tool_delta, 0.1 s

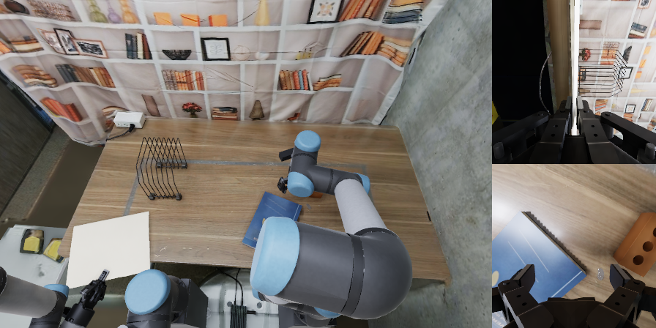R 182 910 499, 0 100 0, 93 0 38, 85. L -523 1017 195, 33 0 94, 0 -100 0, 4. Camera 1023, -1 83 56, 100 1 0

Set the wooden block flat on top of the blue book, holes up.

R508599530500500544501 L500500500500500500496
